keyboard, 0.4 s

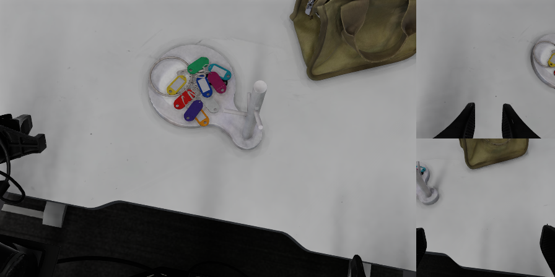R 253 707 28, -1 52 86, 100 8 -4, 99. L -278 700 232, 13 77 62, 99 -12 -6, 23. Camera 938, 0 96 28, 100 0 0

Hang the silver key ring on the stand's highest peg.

L> d33 f23 w40 k9 q4 l1 x1
